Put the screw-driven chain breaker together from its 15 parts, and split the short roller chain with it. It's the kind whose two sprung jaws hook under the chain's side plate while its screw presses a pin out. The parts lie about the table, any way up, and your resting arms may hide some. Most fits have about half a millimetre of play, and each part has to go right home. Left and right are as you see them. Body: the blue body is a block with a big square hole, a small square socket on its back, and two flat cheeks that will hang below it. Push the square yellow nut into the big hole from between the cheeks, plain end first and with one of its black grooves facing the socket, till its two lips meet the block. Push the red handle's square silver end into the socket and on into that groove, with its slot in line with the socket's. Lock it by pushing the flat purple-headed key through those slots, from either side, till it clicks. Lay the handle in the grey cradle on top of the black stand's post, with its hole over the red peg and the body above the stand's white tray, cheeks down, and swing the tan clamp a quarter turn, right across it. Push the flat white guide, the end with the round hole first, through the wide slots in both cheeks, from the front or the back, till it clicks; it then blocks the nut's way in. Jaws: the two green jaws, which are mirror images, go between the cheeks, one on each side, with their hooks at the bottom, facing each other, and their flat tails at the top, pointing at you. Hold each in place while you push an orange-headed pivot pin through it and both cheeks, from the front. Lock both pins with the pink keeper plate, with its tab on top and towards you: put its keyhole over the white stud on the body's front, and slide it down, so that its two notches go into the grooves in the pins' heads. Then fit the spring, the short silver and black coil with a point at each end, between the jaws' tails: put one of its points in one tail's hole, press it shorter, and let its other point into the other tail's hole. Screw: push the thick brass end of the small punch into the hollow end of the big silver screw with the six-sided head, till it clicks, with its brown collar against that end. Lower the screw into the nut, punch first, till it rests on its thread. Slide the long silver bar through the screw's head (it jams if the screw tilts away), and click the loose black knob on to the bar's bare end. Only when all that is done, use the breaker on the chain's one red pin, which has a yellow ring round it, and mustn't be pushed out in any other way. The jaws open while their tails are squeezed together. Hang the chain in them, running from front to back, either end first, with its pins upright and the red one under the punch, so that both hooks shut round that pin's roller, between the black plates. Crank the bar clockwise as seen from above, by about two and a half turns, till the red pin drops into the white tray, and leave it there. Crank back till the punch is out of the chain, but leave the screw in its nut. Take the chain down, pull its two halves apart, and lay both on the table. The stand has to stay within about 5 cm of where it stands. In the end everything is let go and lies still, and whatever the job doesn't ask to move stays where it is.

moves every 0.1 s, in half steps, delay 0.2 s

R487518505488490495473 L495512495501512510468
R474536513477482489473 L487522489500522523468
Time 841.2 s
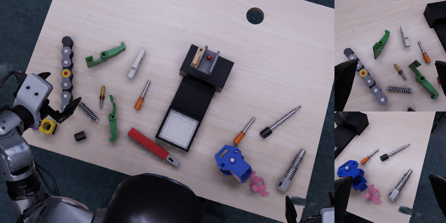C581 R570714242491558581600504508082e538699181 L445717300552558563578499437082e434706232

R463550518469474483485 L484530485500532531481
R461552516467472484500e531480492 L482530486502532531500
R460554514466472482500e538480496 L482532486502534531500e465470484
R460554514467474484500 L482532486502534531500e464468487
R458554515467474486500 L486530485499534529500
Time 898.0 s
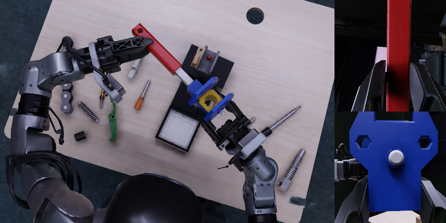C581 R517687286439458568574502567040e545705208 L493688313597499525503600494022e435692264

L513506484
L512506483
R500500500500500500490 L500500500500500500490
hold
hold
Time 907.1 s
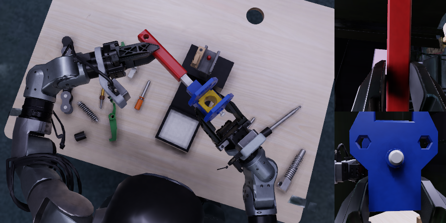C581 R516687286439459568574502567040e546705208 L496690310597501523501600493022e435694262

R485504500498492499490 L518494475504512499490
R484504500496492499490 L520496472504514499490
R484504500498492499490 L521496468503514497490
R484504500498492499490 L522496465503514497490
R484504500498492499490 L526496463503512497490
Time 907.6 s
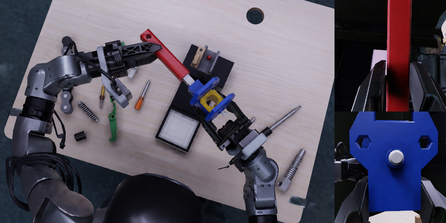C581 R517687286440459568574502567040e546705208 L497689310597502522499600493022e435693262

R484504500498494499490 L528496462503512497490
R484504500498494499490 L526494465504512499490
R483502498500494498490 L523494467504510499490
R483502498498494499490 L523496467504510499490
R483504498498492499490 L523496467504510499490
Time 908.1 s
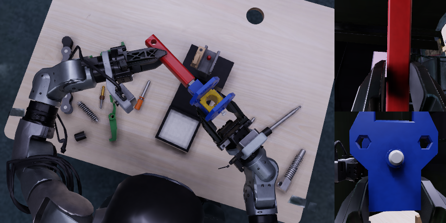C581 R517687286440459568574502567040e546705208 L499689307598502521500600493022e435695261

R483502498498492499490 L518496473504510499490
R483504498498492500490 L518498473504512499490
R483504498498494499490 L513498478501510498490
R485504500498494499490 L512500483502508500490
R485504500498494499490 L509500485502506500490
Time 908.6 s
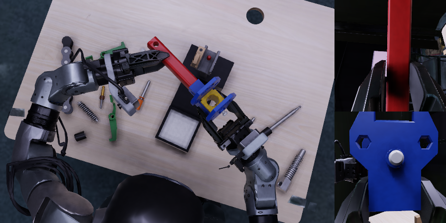C581 R517686286440459568574502567040e546705208 L500689306598502522499600493022e435696260

R487502497 L508500490
R487500497500494500490 L504498493502504500490
R489500499 L503500495500502500490
R489500499 L505498495
R489502499 L505498495
R489500499 L505498495
R489500499 L505498495
R489500499 L505498495
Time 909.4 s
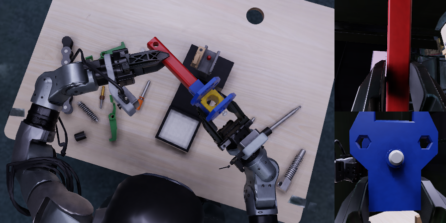C581 R517687286440459568574502567040e546705208 L500689306597503522499600493022e435696260

R489500499 L505498495
R489500499 L505498495
R489500499 L505498495
R487500499 L505498495
R489500499 L505498495
R489500499 L505498495
R489500499 L505498495
R489502499 L505500495501502498514
R489502499 L505500495501502498513
R491500498 L503500495502502500511
R495498497 L499502502
R495498497 L499502502
R496498499 L497504505
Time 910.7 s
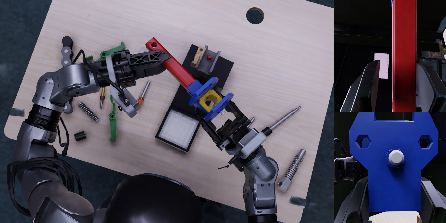C581 R516687286439459568573502568040e545705208 L501688305598501520501600494034e435696260

R496498499 L497504505
R495498497 L497504505
R496498499 L497504505
R495498497 L497504505
R495498497 L497504505
R496498499 L497504505
R495498497 L497502505
R495498497 L497502505
R495498497 L499502502
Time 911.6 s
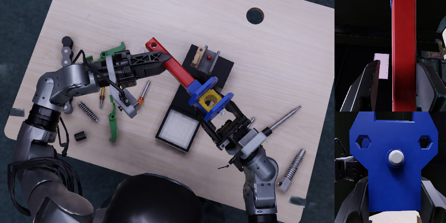C581 R516687286439459567573502568040e545705208 L501688305598501520500600494034e435696260

R495498497
R495498497
R496498499
R498498499
hold
hold
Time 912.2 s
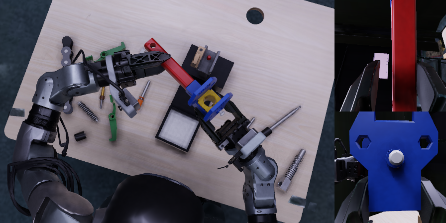C581 R516687286438459567573502569040e545705208 L501689305598501520500600494034e435696260

hold
L485500498
L469500493
L458498490
L454492489
L445502487494496491500
L436514485486488487500
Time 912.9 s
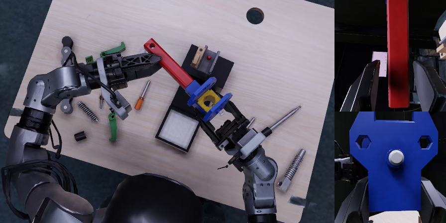C581 R516687286438459567573502569040e545705208 L496690304598503521498600494034e432695257

L440526484479478483500
L447524487479472481500
L454526489476470479500
L454528491476468479500
L452532491476468479500
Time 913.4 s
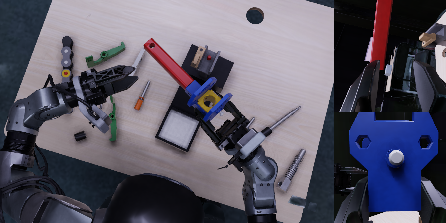C581 R516687286438459567573502569040e545705208 L483697300594499534509598480034e427697245

L452534489477468481500
L452536489475470482500
L453538487473470482500
L453540487472470480500
L453540487472468480500
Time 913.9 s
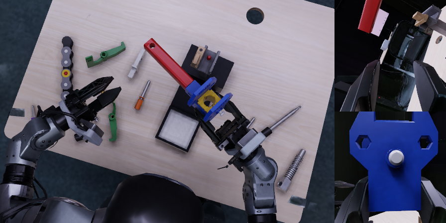C581 R516687286438459567573502569040e545705208 L473705298582496557528590466034e427700231

L451542486472468480500
L451544486471468483500
L451546486473470482500
L450548484470468481500
L450550482470468481500
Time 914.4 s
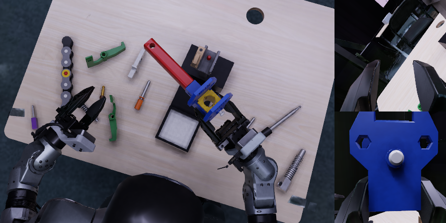C581 R516687286438459567573502569040e545705208 L463714295566499575549577458034e429700220

L451552479468468481500
L454552481468470481500
L451554479468468479500
L451556477468468479500e519498470
L452558475466468480500e520498472
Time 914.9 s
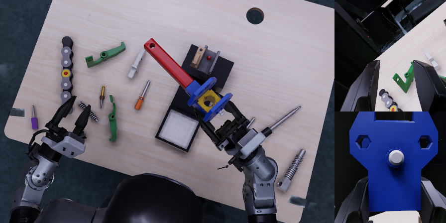C581 R516687286438459567573502569040e545705208 L452724292547508588568560458034e432700213

L450556475466470482500
L450556475467470484500
L453554477468470481500
L452554473468468481500
L452554473468468481500
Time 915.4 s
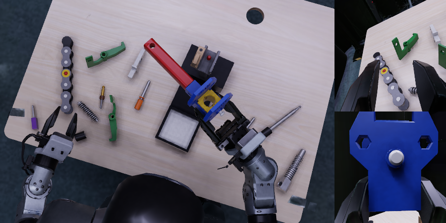C581 R516687286438459567573502569040e545705208 L442734289528523593584541465034e435699209

L451554471466468482500
L451556471466468482500
L451554471468468481500
L451554471468468481500
L451556469468468481500
